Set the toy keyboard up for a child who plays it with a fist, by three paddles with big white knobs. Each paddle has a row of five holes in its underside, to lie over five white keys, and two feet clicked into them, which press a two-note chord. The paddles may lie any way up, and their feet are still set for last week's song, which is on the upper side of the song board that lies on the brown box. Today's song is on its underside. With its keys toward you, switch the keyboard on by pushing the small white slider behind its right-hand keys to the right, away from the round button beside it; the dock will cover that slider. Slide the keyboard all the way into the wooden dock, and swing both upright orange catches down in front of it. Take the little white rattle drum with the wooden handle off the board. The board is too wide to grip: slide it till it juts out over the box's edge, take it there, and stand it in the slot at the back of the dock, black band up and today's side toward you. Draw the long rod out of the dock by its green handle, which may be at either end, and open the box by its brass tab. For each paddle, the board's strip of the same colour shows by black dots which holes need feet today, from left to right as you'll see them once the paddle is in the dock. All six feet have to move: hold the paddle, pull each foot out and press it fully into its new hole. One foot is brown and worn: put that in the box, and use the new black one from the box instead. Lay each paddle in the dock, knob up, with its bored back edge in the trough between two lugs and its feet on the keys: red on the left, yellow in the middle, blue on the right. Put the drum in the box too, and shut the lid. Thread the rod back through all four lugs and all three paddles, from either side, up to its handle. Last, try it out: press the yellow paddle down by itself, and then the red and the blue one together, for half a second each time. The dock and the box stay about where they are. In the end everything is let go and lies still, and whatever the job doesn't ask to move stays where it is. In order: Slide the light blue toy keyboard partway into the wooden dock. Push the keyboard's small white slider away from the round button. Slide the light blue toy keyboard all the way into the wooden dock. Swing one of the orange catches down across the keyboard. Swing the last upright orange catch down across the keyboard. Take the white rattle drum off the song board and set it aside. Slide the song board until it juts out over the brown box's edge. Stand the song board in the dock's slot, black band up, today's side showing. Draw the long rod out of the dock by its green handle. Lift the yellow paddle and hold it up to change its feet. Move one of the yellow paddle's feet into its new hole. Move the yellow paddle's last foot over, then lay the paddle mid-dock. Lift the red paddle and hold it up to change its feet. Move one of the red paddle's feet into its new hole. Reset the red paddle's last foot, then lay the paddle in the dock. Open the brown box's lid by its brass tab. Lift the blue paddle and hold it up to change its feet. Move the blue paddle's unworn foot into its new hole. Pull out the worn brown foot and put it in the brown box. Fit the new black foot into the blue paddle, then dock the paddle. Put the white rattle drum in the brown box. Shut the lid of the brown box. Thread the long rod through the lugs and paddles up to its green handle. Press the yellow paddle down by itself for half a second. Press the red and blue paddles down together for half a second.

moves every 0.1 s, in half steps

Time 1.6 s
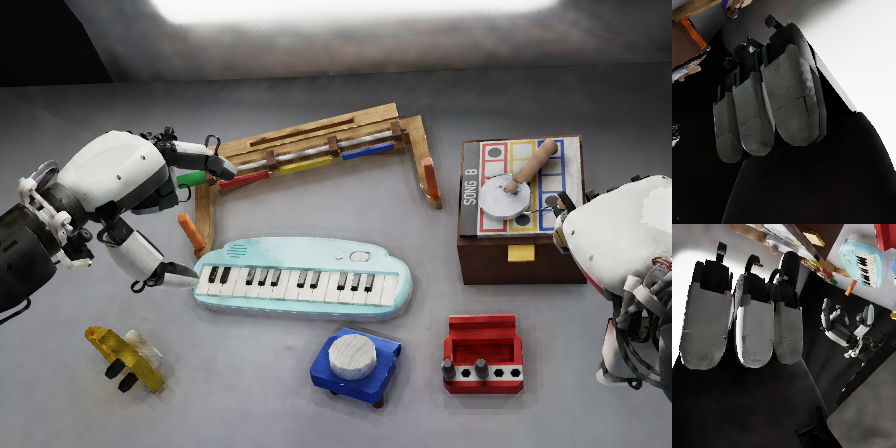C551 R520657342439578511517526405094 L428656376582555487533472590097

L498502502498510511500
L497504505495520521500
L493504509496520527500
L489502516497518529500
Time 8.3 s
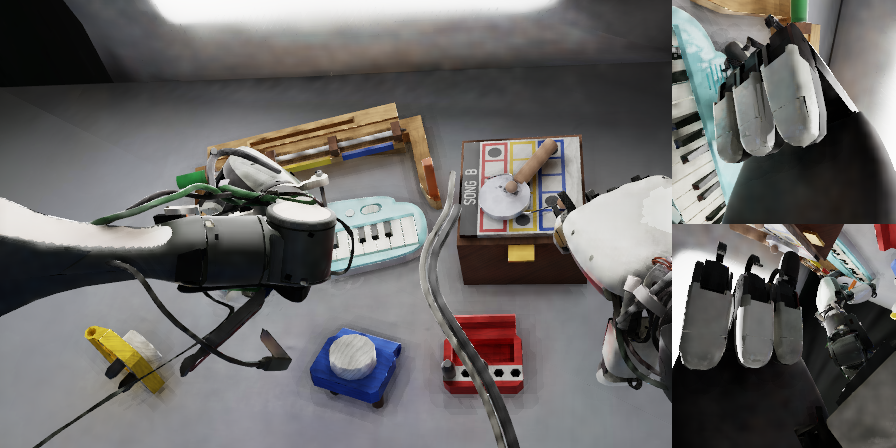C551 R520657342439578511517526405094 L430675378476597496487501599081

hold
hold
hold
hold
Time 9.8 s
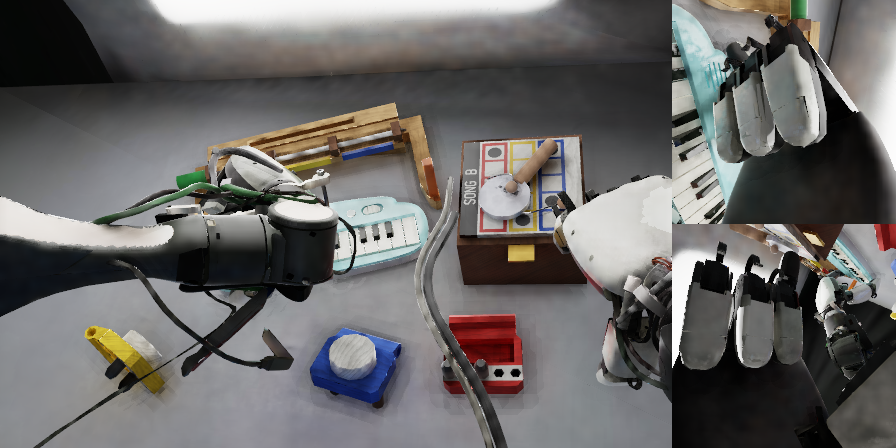C551 R520657342439578511517526405094 L430674377476597495487501599085

L500444500
L530446507493500485500
L555462515487500474500
L569478515482502468500
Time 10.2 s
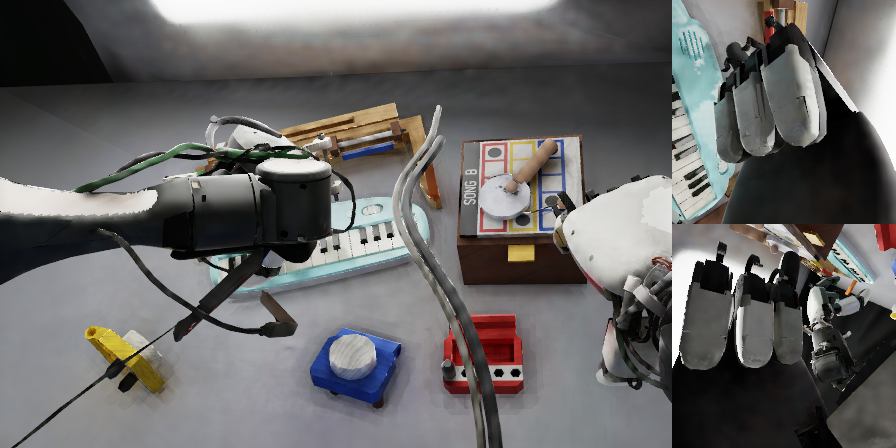C551 R520657342439578511517526405094 L437666378486598489488509599085

L575484514481502469500
L551490512488500480500
L555490513488500480460
L566492509483500474460
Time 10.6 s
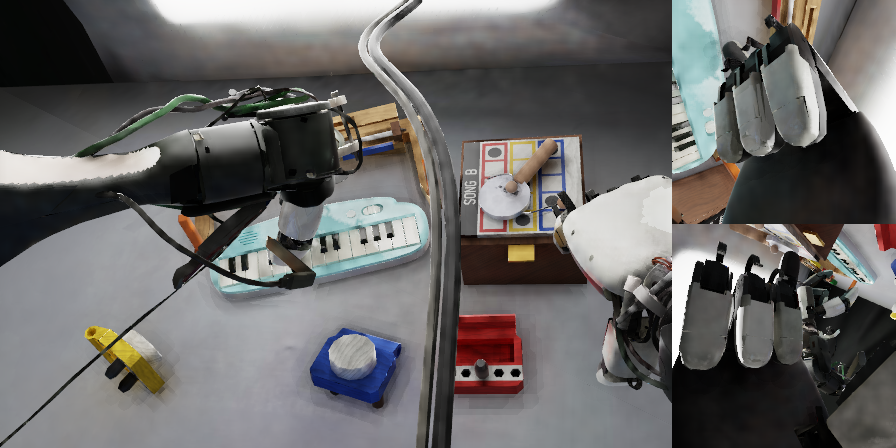C551 R520657342439578511517526405094 L448665379501597478491522597069

L552492509488500480460
L553488511490502479465
L550490510488500480477
L550492510488500480489
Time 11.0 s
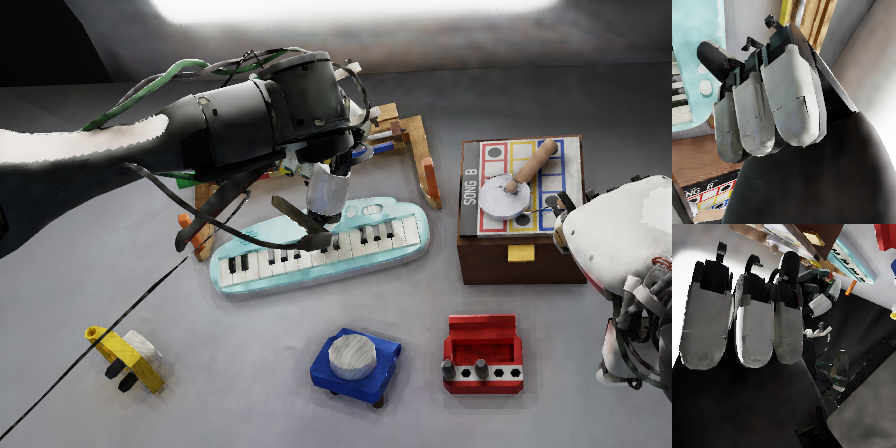C551 R520657342439578511517526405094 L458664381514594469496532595027

L534492508494500487500
L527494506494500489500
L525496504494500489500
L525496506494500489500
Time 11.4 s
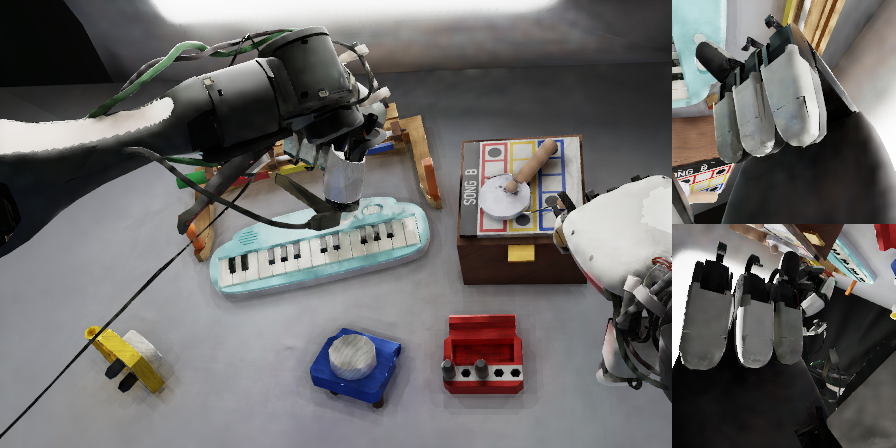C551 R520657342439578511517526405094 L463663382521591465499536593026

L523494506494500491500
L521494505497500492500
L519496503497500492500
L519496503497500492500
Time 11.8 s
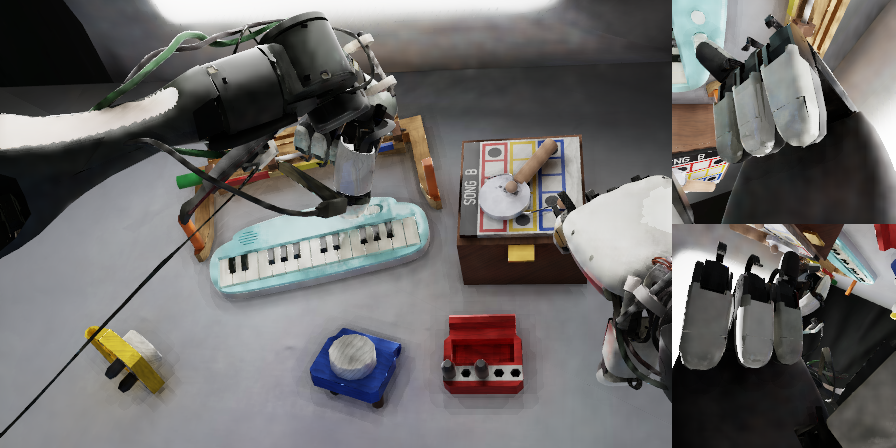C551 R520657342439578511517526405094 L466663382525589462501539592026

L519496503497500492500
L515496504
L509496503
L504498501
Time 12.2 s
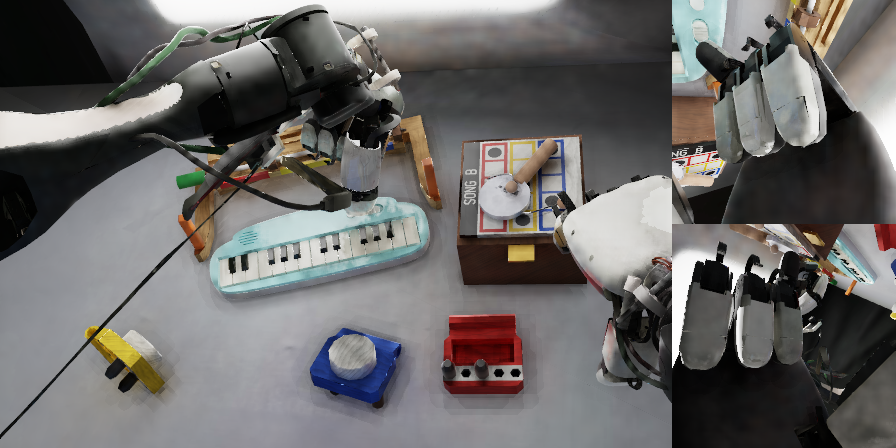C551 R520657342439578511517526405094 L468662382527588461502540592026

hold
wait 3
L500522500
L496546501
L493542497
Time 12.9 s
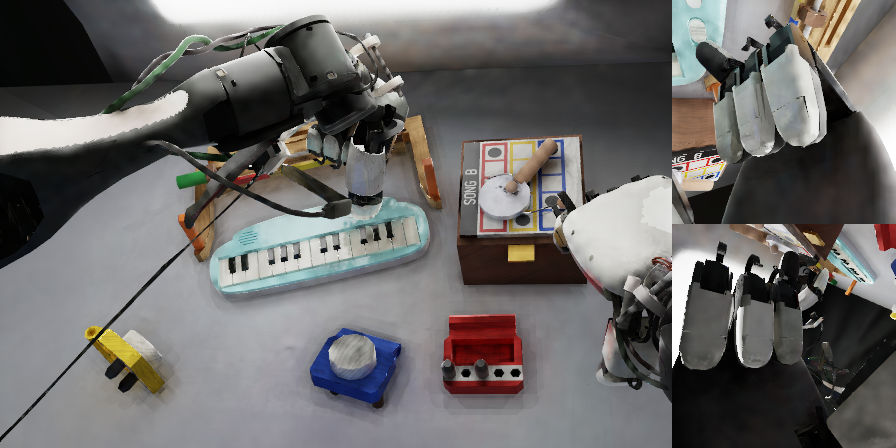C551 R520657342439578511517526405094 L469666383528588461503540592026

L495530495
L500518500
L509508503
L514502502500500498500
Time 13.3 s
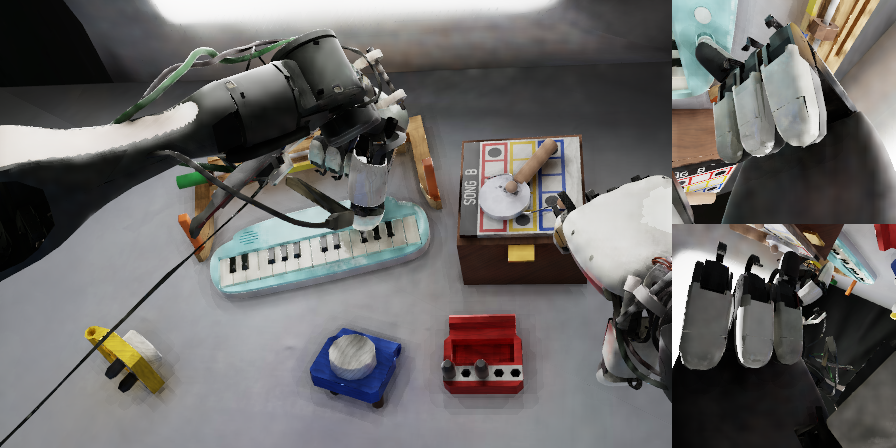C551 R520657342439578511517526405094 L469669383528588461502540591025

L516502501
L516502501
L510480498
L506456497
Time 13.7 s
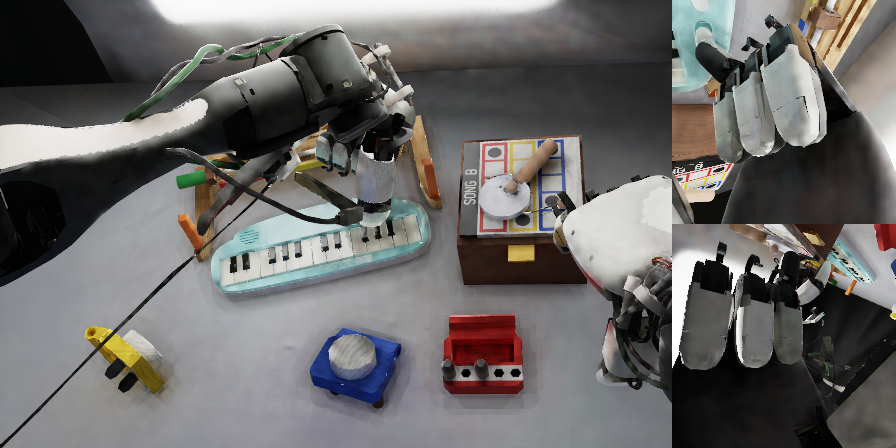C551 R520657342439578511517526405094 L471667383528587460502541591025

L500464500
L496482503
L492500501
L494504499
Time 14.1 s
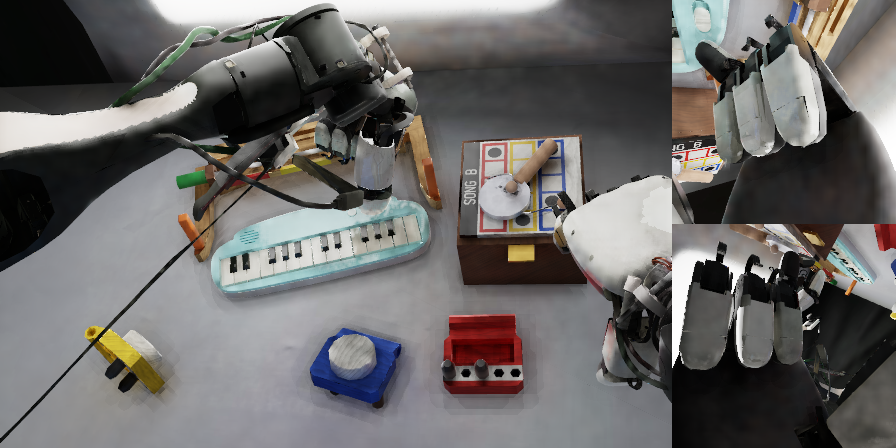C551 R520657342439578511517526405094 L472663383529587461503540591025

L496502499
hold
L496502501
hold
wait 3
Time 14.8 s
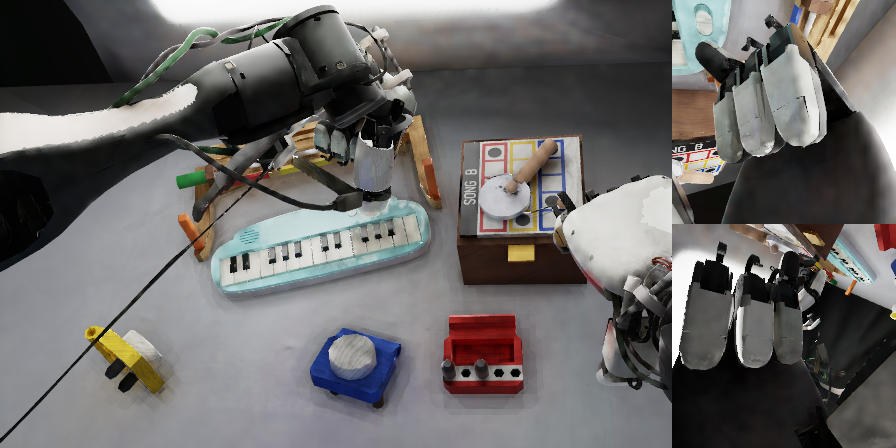C551 R520657342439578511517526405094 L471663383529587460503541591025

R473498507505486493474 L501472504509512503500
R443494514510472486474 L499444506517526505500
R430488520514466485482 L503426508521532503500
R430490520514468485493 L505422507520534501500
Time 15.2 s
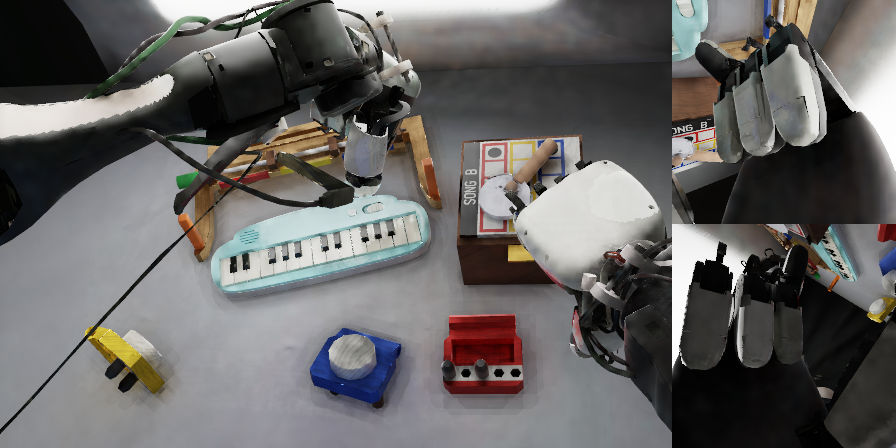C551 R512655346447584508536531412071 L471654384519592466517531594025

R434494519511468484500 L501424506521532503500
R432494520511468484500 L499426506521530503500
R435494521513466482500 L499426506521532503500
R434496519513466482500 L499426506521532503500
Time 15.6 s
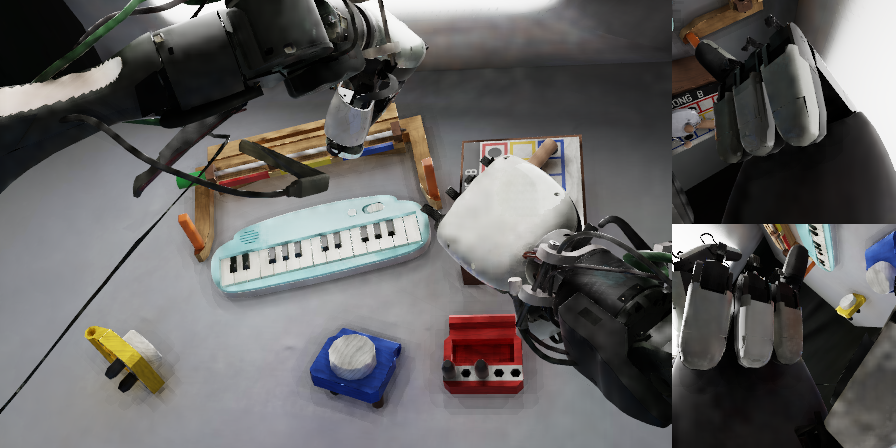C551 R499654350456590504559532425071 L471640385509597476537519591025

R437498521513468482500 L499426506520532501500
R435502521511468482500 L499426506520530501500
R435508521511466482500 L501426506520530501500
R435512521513466482500 L501426506520532501500
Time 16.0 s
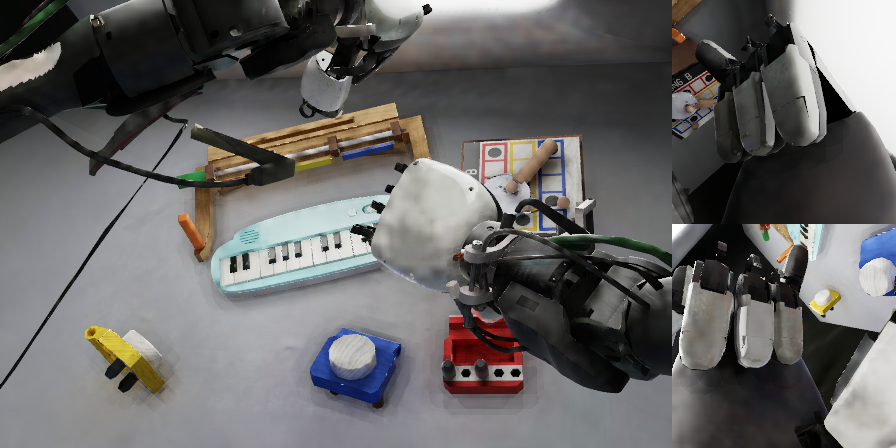C551 R489654353466594504575529441071 L471628386503599488554509583025

R437516521513468482500 L501426506520532501500
R436518519513466484500 L499428506520530501500
R436522519513466482500 L498456502512516498500
R437526521515466481500 L500484498
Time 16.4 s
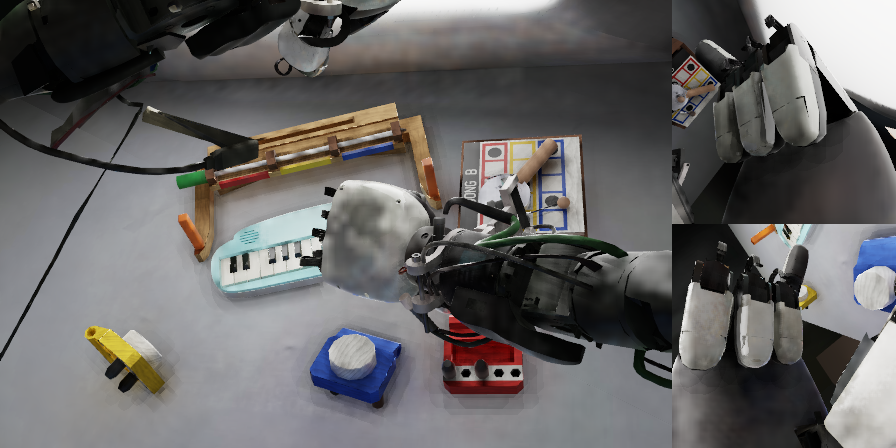C551 R476658357479598506591522465071 L472615388501600501570499572025

R435528523513466482500 L500498498
R435528521513466482500
R441524522515470481500
R448520519514474485500
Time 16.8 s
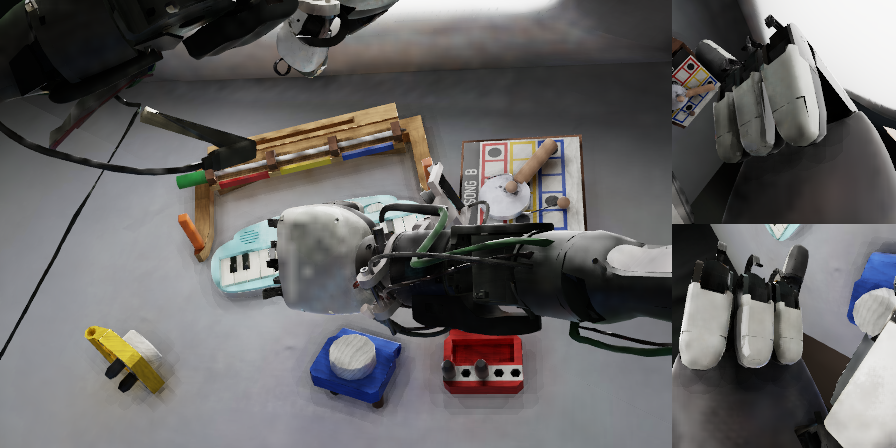C551 R466663361490599511598512487071 L472615388501600501570498572025

R456518516510478488500
R473510511507488493500
R479506510505490495500
R479506508505490495500
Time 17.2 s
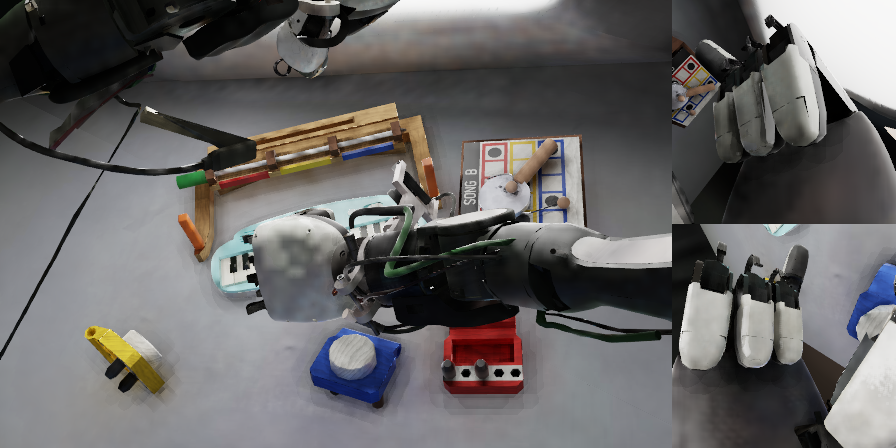C551 R461665363494599514600506496071 L472615388501600501570499572025

R479506510505490495500
R479506506503490495500
R481506505505490495500
R483504507506492497500
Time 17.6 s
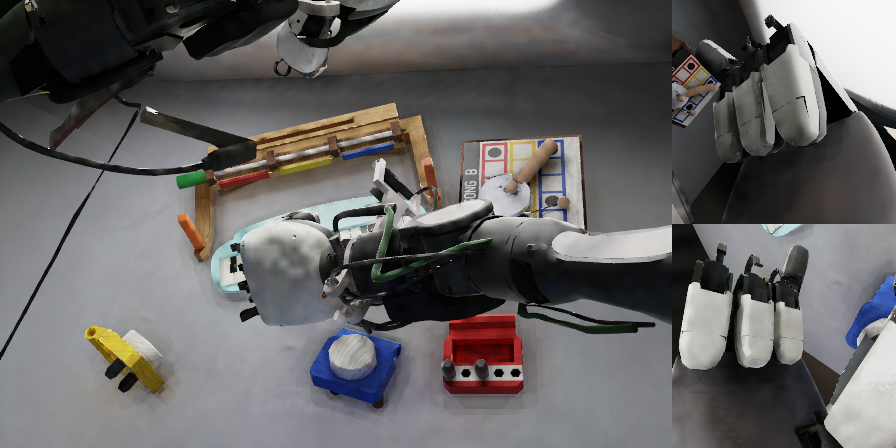C551 R458666364497599516600503502071 L472615388501600501570499572025

R483504505504492497500
R485504505502494498500
R490500504
R494500503
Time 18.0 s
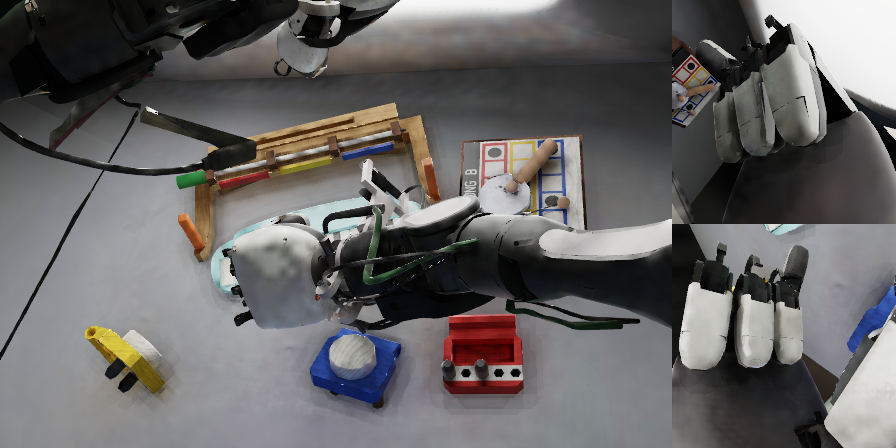C551 R456667364498598518600501506071 L472615388501600501570499572025

R498498502
hold
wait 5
R502530502
R505560503
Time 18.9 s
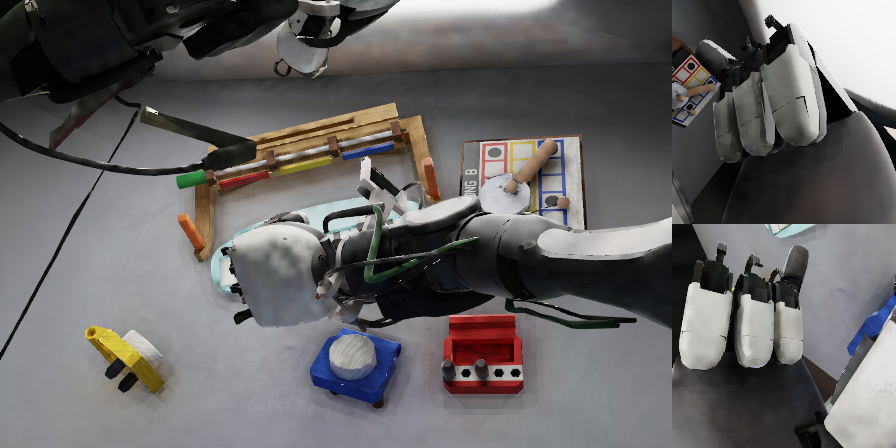C551 R455669366497598519600502507071 L472615388501600501570499572025

R503560508
R498542514
R489512532
R487502545
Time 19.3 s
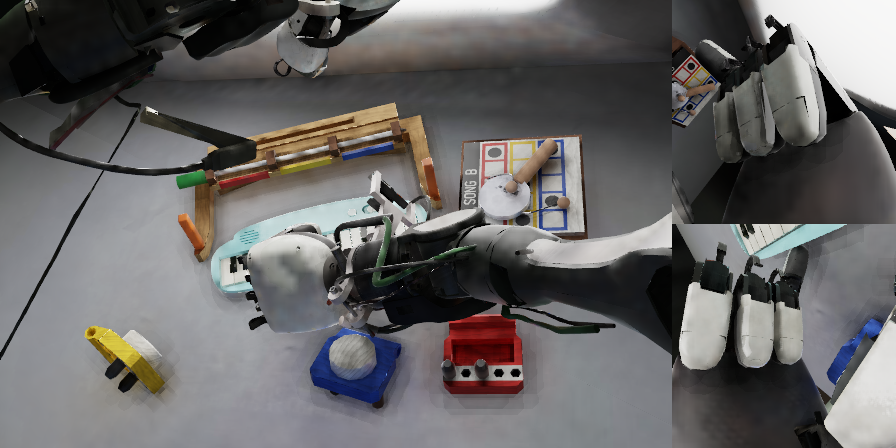C551 R456676369498599517600501506071 L472615388501600501570499572025

R487496553
R489496555
R491500552
R492500548
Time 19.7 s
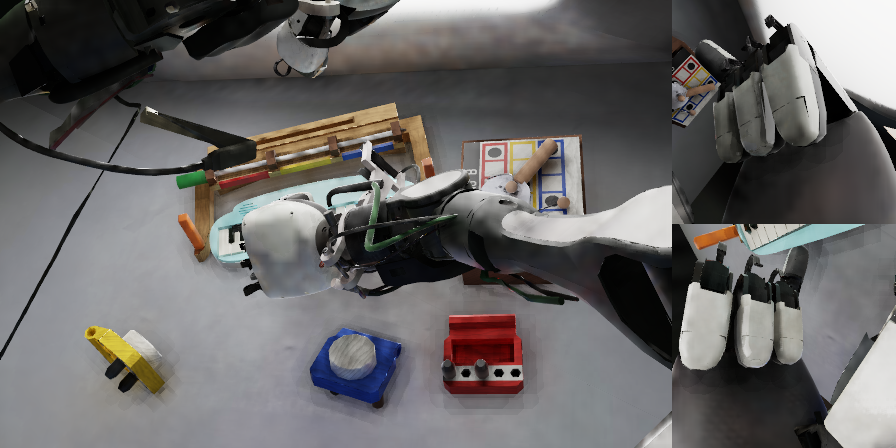C551 R454676378497599517600502506071 L472615388501600501570499572025

R494500536
R494500527
R496500525
R496500523
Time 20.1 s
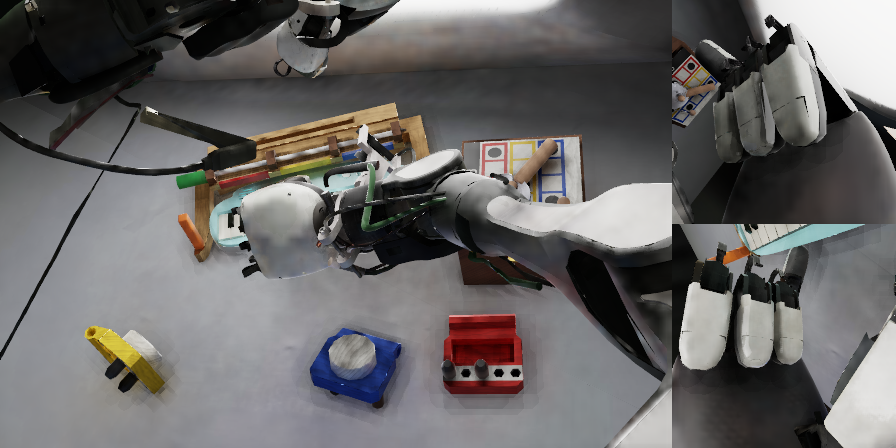C551 R453676384497598517600502506070 L472615388501600501570499572025

R497500521
R499500516
R499500516
R499500516
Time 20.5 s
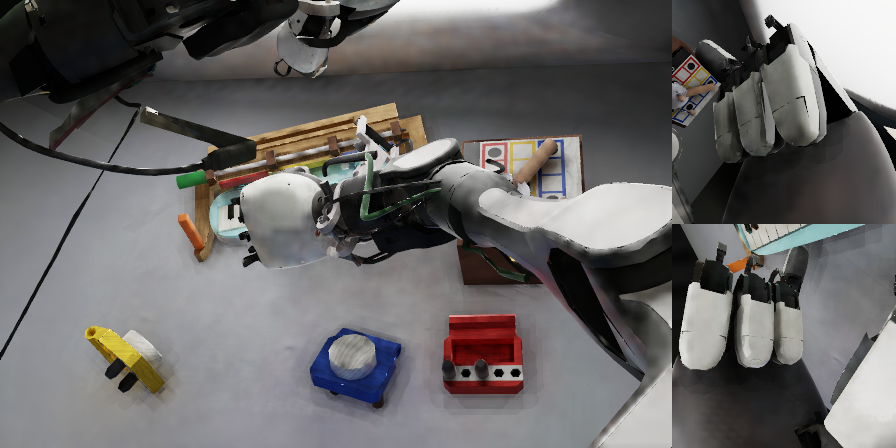C551 R453676387497598517600502506070 L472615388501600501570499572025

R499500516
R498500511
R499500504
hold
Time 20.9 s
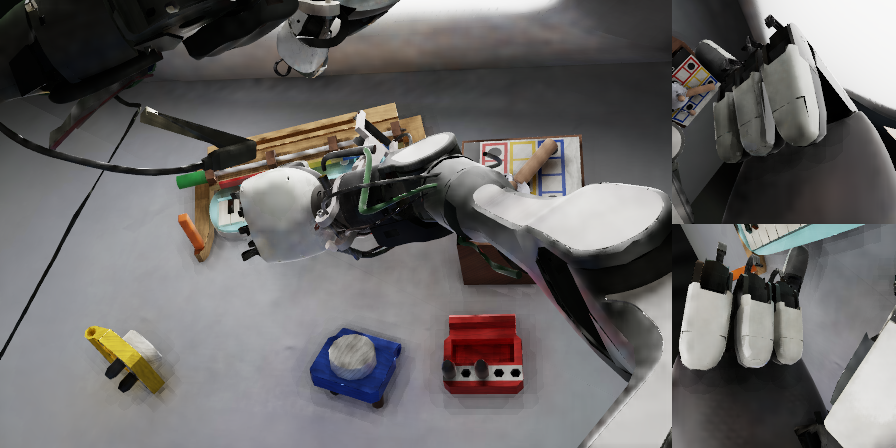C551 R453676389497598517600502506070 L472615388501600501570499572025

hold
R500500502500498500500
R501500504
R501500504
hold
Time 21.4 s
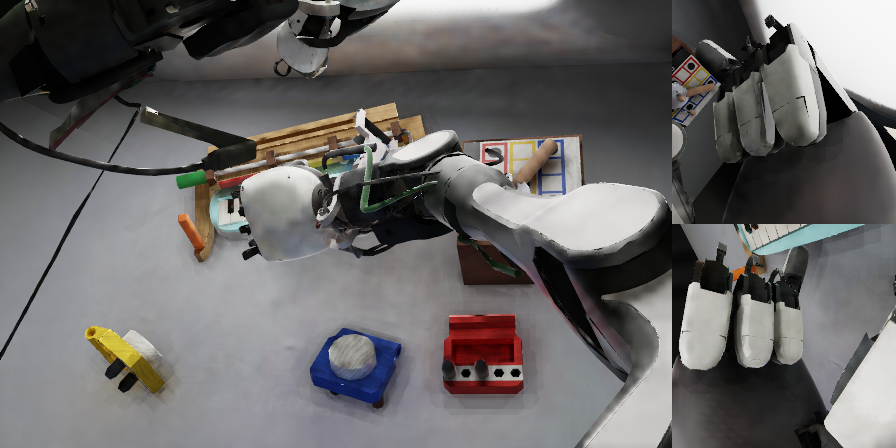C551 R453676389497598517600502507070 L472615388501600501570499572025

hold
hold
R499500504
R499500506
R499500506
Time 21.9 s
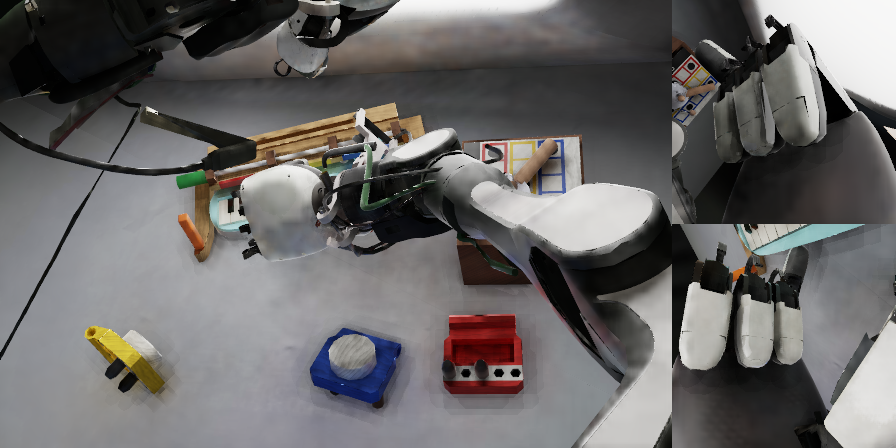C551 R452676389497599517600502507070 L472615388501600501570499572025

R501500504
R501498504
R501498504
R501498504
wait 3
L492504501488492492476
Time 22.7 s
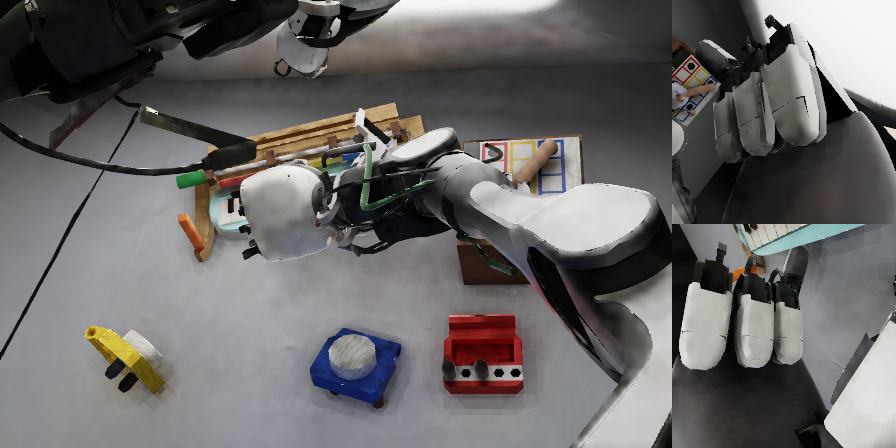C551 R452676389497599517600502508070 L472615388501600501570499572025

L485510505479482481476
L479508510476476478488
L474506513476474480500
L475506510476474478500
